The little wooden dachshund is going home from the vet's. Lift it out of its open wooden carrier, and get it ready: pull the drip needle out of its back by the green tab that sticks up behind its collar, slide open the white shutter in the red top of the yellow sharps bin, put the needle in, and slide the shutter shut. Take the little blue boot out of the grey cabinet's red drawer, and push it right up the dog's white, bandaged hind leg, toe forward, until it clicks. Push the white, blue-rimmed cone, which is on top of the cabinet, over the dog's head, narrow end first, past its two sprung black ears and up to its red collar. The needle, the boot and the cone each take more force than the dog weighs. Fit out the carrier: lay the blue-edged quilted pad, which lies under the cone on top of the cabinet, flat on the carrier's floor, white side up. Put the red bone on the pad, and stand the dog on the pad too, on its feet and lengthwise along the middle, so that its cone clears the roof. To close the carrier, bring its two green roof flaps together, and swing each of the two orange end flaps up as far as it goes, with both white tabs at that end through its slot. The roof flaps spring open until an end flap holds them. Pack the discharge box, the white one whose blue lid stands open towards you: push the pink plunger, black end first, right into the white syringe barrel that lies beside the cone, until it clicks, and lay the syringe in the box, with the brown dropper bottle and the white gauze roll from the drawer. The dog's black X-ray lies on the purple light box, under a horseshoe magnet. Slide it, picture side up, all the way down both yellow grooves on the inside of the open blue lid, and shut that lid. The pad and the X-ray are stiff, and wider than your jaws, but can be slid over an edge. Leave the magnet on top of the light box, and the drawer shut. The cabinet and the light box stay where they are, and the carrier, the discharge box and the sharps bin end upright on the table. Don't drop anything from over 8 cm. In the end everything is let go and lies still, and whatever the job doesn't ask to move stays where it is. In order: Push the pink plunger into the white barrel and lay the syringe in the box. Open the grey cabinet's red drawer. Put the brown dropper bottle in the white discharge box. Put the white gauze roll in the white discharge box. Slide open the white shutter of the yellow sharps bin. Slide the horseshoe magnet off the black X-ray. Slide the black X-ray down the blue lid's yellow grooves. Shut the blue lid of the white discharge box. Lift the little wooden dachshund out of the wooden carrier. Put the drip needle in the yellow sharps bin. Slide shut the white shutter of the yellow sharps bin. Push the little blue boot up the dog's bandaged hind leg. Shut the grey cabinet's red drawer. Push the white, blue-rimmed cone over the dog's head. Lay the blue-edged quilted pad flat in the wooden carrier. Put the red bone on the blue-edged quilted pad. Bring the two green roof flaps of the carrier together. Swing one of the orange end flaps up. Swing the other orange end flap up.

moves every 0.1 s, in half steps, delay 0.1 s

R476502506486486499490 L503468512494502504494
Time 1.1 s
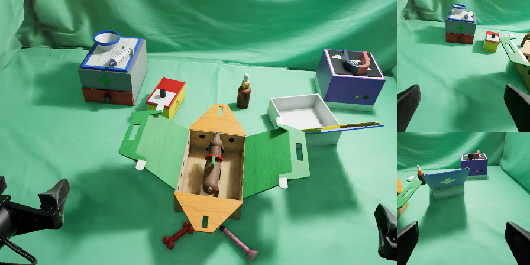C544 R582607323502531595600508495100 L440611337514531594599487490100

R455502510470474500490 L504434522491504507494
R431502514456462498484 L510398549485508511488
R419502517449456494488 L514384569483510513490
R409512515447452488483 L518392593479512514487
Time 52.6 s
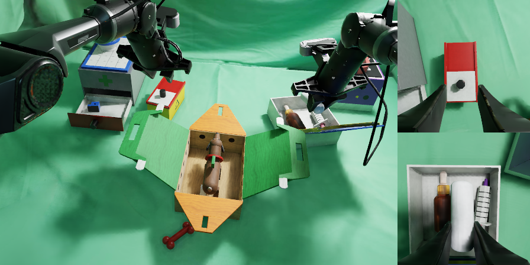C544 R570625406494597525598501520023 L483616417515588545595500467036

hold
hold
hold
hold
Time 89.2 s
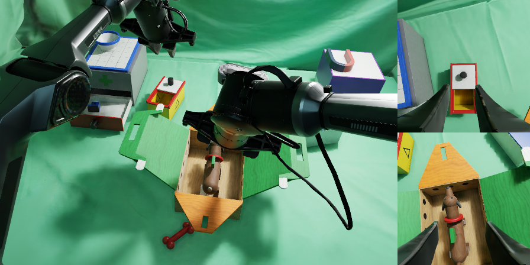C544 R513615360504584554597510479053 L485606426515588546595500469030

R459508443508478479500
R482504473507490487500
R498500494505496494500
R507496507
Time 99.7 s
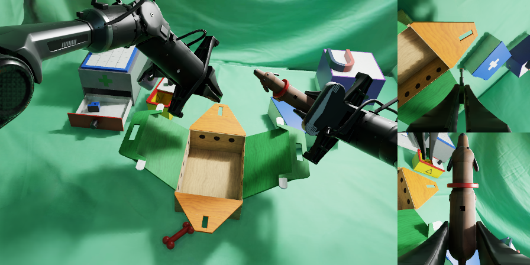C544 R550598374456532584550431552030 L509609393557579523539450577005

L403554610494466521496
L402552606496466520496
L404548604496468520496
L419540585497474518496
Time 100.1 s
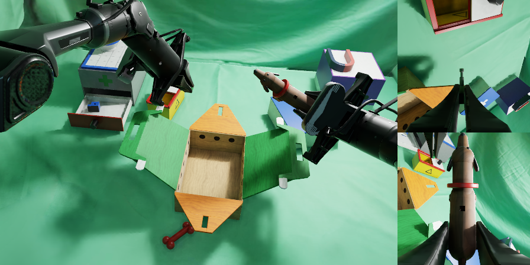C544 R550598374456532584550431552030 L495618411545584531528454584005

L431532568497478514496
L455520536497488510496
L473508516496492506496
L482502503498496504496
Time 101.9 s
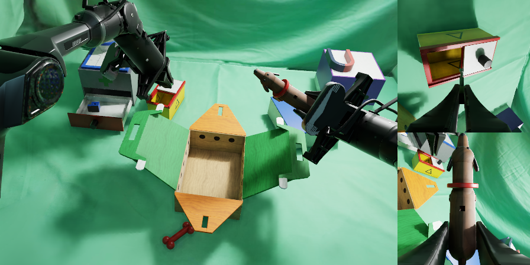C544 R550598374456532584550431552030 L485624419536587532523458588005

L495546512
L497544514
L499546514
L501532512
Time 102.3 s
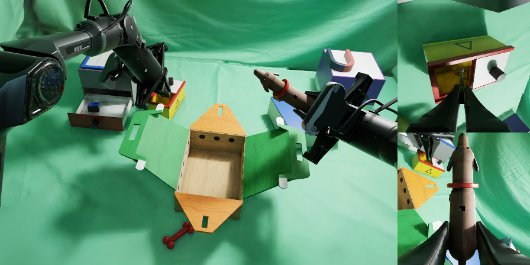C544 R550598374456532584550431552030 L484631419535588533523458588005

L503520510
L505510508502500498514
L507506507502500498509
L507506507500500498506
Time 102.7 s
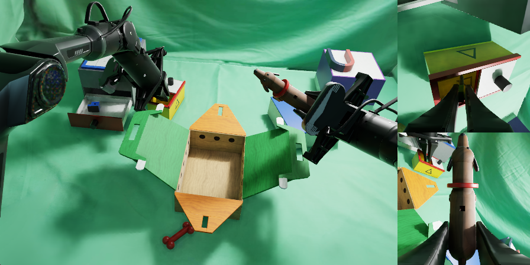C544 R550598374456532584550431552030 L483632420535588533523458588014

L506506505
L504502506
L504498504
L502496504
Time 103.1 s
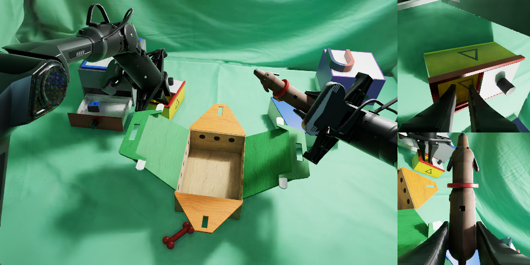C544 R550598374456532584550431552030 L484633420536588532523458588014

L500498504
hold
hold
hold
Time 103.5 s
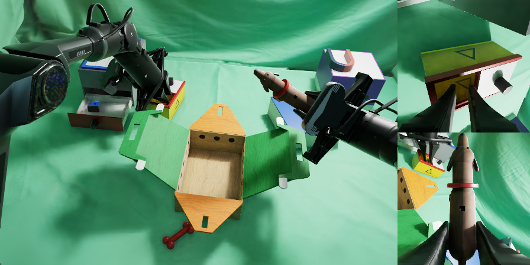C544 R550598374456532584550431552030 L484633420536587533523458588014

hold
L500474502504506504500
L500448506507512507500
L501446508514530519500
L500454506519546531500
L500472504523556540505
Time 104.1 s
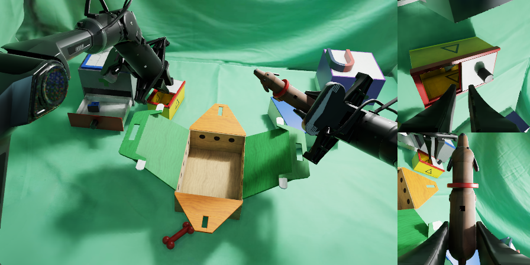C544 R550598374456532584550431552030 L484625423535587536535453581014

L504484504524560544505
L504496506524562544506
L502498506522562544500
L501498508524562544500
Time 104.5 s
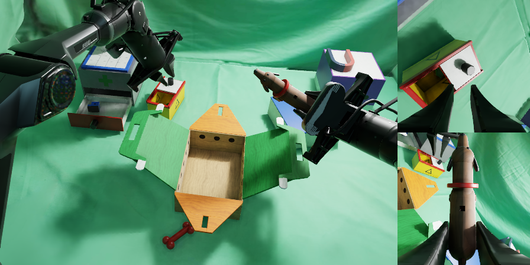C544 R550598374456532584550431552030 L485622426529588538568453557021

L503496508524562544500
L503496508526562544505
L503496510526562544505
L505496512526560544506
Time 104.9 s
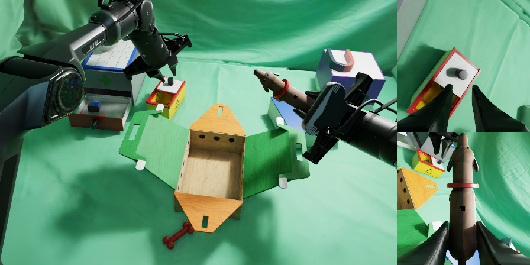C544 R550598374456532584550431552030 L485622427523588541591465523025

L505494516528560544500
L507492517529560542500
L507492517529558540500
L505500516525550534500
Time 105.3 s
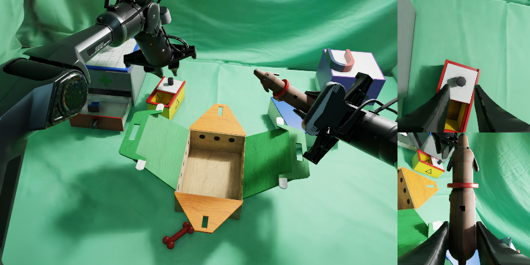C544 R550598374456532584550431552030 L486621430519586548598485488028

L505508512521542530500
L504508506512526521500
L504504502507514511500
L504504498502506506500
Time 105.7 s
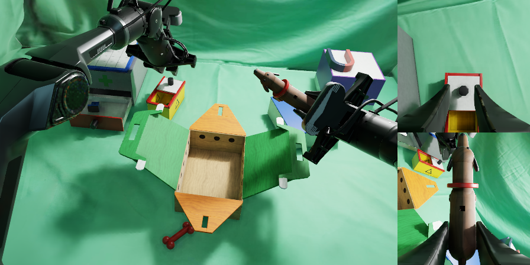C544 R550598374456532584550431552030 L486622432518584551595498470028

L504502498
L504520502
L506536505
L507546507
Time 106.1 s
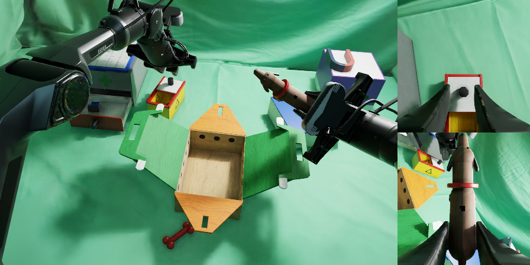C544 R550598374456532584550431552030 L487623433518584552595498470028

L506546505
L504530502
L502514500
hold
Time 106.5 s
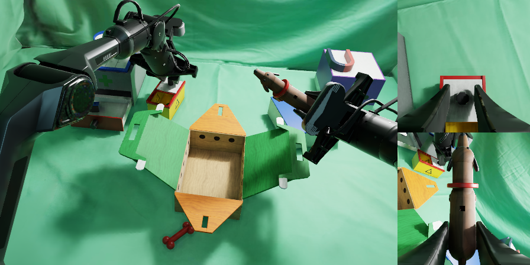C544 R550598374456532584550431552030 L487629433518584551595498469028

hold
hold
hold
hold
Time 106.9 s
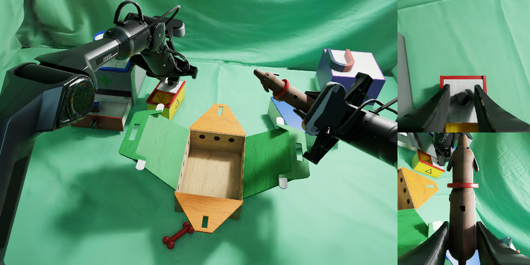C544 R550598374456532584550431552030 L487629433517584551595499469028

hold
hold
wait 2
L500498500500500500472
L500498500500500500472
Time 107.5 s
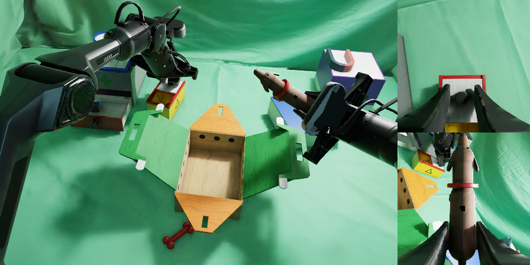C544 R550598374456532584550431552030 L487629433517584551595500469015

L500498500500500500485
L500498500500500500488
L500498500500500500488
L500498500500500500488
L495498482
L489500463
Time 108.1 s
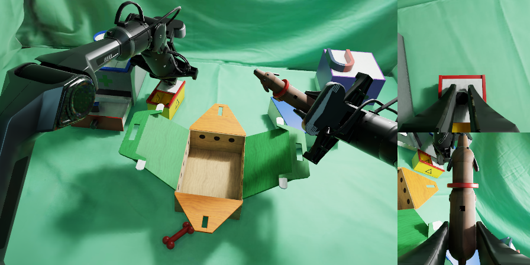C544 R550598374456532584550431552030 L487629432517584551595500468013

L484500449
L484502447
L484502449
L486502453
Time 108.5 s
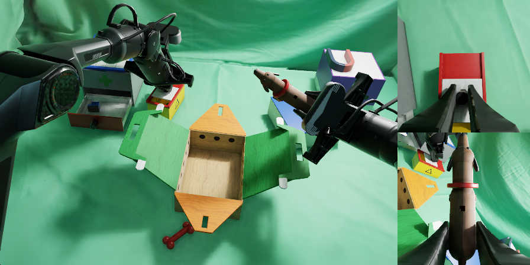C544 R550598374456532584550431552030 L484629424517584551595500468013

L491502469
L497500486
L500500496500500500518
L500500498500500500518
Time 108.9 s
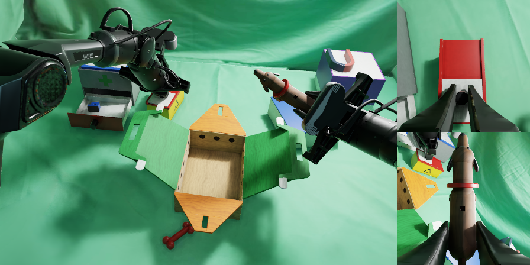C544 R550598374456532584550431552030 L483629420517584551595500468016

L500500498500500500514
hold
hold
hold
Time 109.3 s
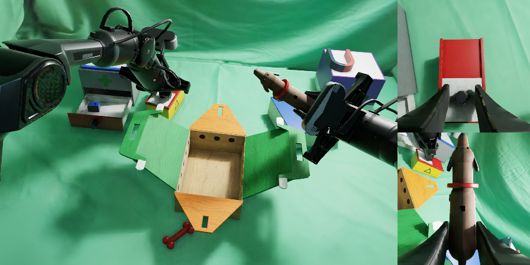C544 R550598374456532584550431552030 L483629420517584551595500468030

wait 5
L494470498500498500500
L488442497498496500500
L443452491492484501500
L398474484486474501500
L362506479478464502505
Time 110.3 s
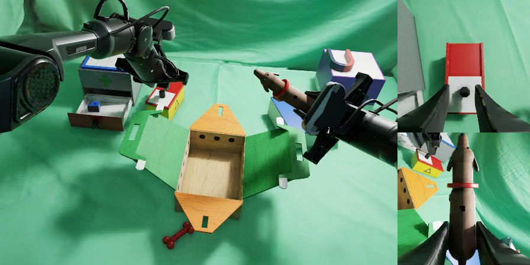C544 R550598374456532584550431552030 L478621419515584552596500473030

L341528475474458502505
L343536471472458502505
L351534468474460500500
L377526472478466500500
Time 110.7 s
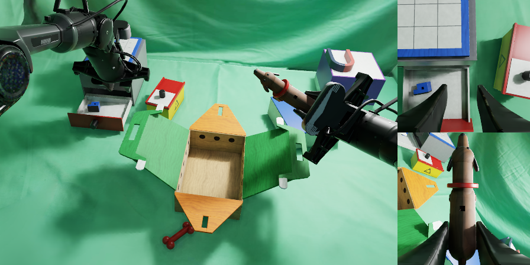C544 R550598374456532584550431552030 L452625416502590543600500495036

L404520476482472499500
L446514482488482499500
L475510486492490499500
L491506491494496498500
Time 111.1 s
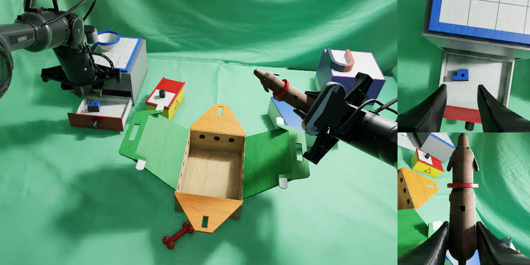C544 R550598374456532584550431552030 L441627414497592538600500506036

L493504493494498498500
L493504493494498498500
L493504493
L498502496
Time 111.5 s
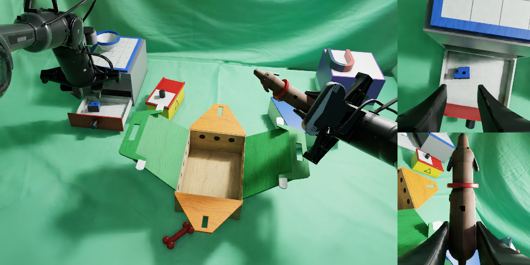C544 R550598374456532584550431552030 L441628413497593536600500507036

hold
hold
hold
hold
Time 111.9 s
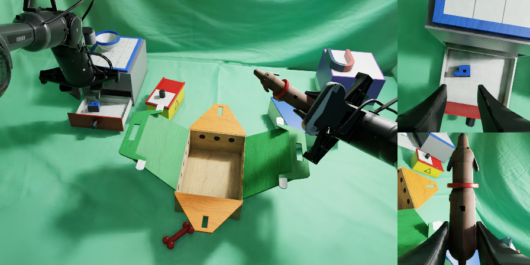C544 R550598374456532584550431552030 L441627413498593536600500508036

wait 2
L499524508
L497542518
L498556524
L498558530
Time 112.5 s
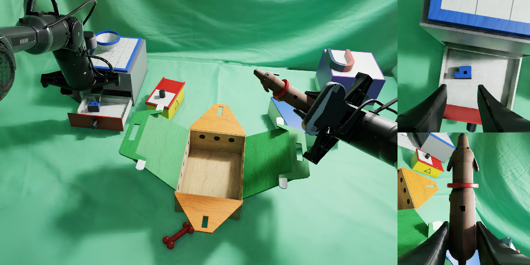C544 R550598374456532584550431552030 L440633414497594534600500508036

L500548530
L500538528506500500500
L500520520506500500500
L499506514506500500500
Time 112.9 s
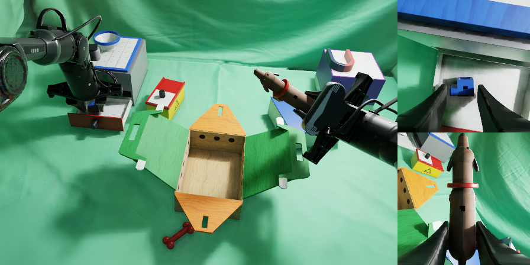C544 R550598374456532584550431552030 L440641417498594533600500508036

L499498510
L501496510
L501496508
L501496508
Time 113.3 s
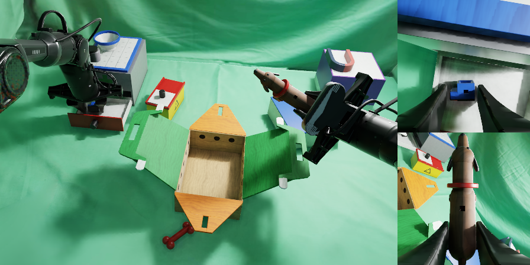C544 R550598374456532584550431552030 L440641417498594534600500508036

L500498506
hold
hold
hold
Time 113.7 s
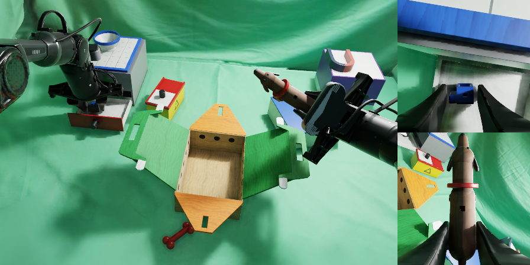C544 R550598374456532584550431552030 L440641418498593536600499507036

hold
hold
L500500498500500500464
L500500498500500500464
L500500498500500500475
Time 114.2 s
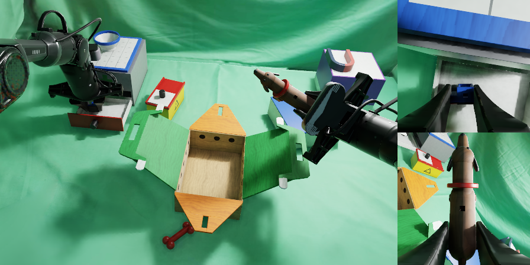C544 R550598374456532584550431552030 L440641418498593536600499507025

L500500498500500500475
L500500498500500500475
R498488494498504520490 L500468498
R497476490495506541490 L500438496
R497460486493510561490 L519412488507512507490
R495446486494510573490 L539396483515522513490
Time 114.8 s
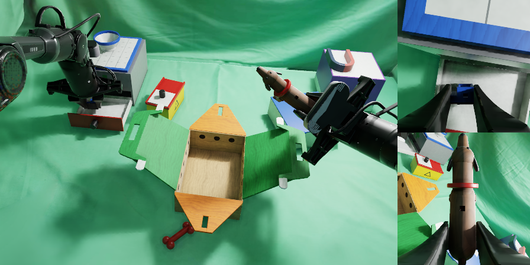C544 R549596372455528585561441553030 L440634418498593537600499507025

R495440486494512579490 L572412472526540520490
R497440484495512581490 L593438462532554525490
R497442484494512579490 L603454464538562525490
R495442482494510579490 L606456467542564523490
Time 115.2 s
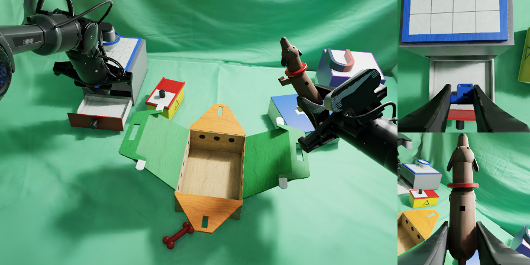C544 R549589370454513588584475548030 L453623412499586551598511483025

R495442482494510579490 L606450469546566518490
R495442482494510579490 L608448467547566514490
R497448484498510568490 L612446465547566510490
R497454486499508558490 L614446465547566506490
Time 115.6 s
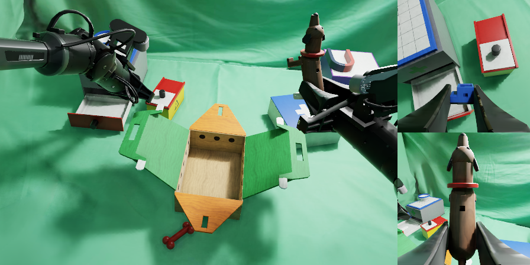C544 R548582368458499591590515541030 L469616406514572568584528454025

R499468492501504536490 L615446463546566502490
R500478494502502520490 L615446459546566500490
R498484496505500508490 L617446456546566498490
R496488496 L619446454546566496490
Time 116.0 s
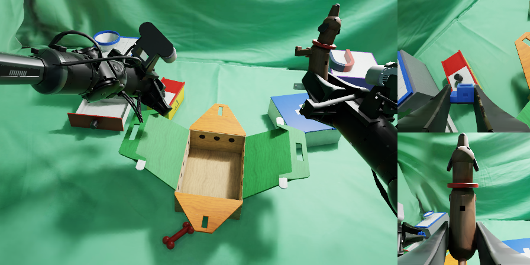C544 R549579367462495592588529538030 L487608400540555573562542434025

R496490496 L617446454546566494490
R496490496 L616446450543566490490
R496492496 L618452448541568491490
R498494498 L620460446537570491490
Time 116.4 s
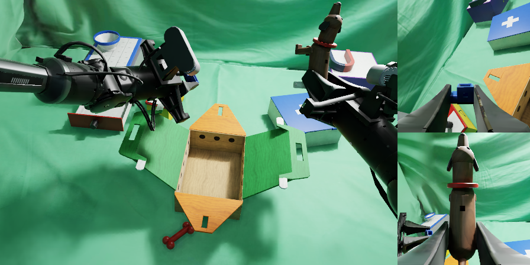C544 R548578367462493592588529539030 L504600393568535565539558428025

L618464446537570491490
L616462446537572489490
L614462447537572485490
L610466447537572485490
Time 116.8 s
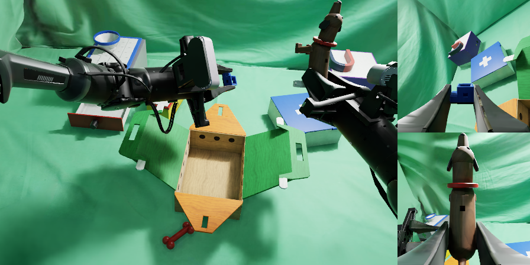C544 R548578367462492592587529539030 L522595386590519539515571431026

L598468448533562485490
L586470447529554488490
L564470451519536492490
L548472452512520495490
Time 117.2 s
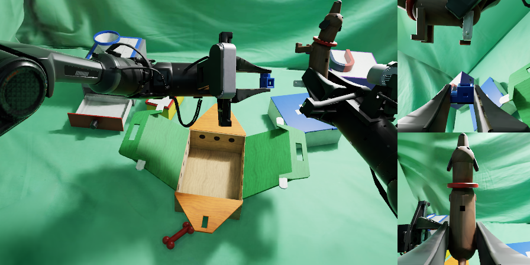C544 R548578367462492592588529539030 L536590378599508512500581441026

L535476461506508498490
L525478468
L515482485
L508490495
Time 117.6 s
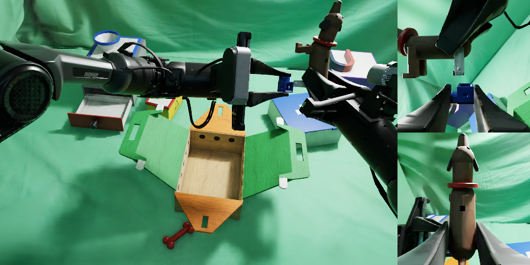C544 R548578367462492592588529539030 L540587372600507507498582443026

L504496504
L504498504
L504496504
L504496504
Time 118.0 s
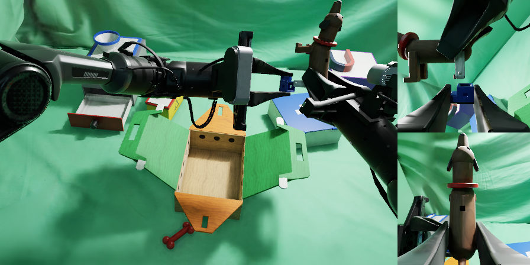C544 R548578367462492592588529539030 L540587372599507507498582443026

L504498502
hold
hold
hold
